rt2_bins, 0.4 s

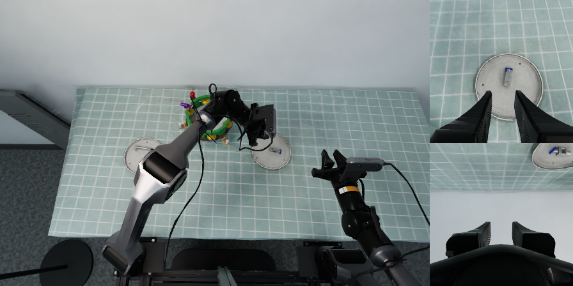R 293 -295 171, 92 0 -39, 0 100 0, 29. L 382 -111 127, -5 -63 -77, -100 9 -1, 25. Camera 36 50 851, 39 1 -92, 2 -100 0

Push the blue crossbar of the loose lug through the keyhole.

0 128 128 128 128 128 128 178 125 104 96 124 128 112 189
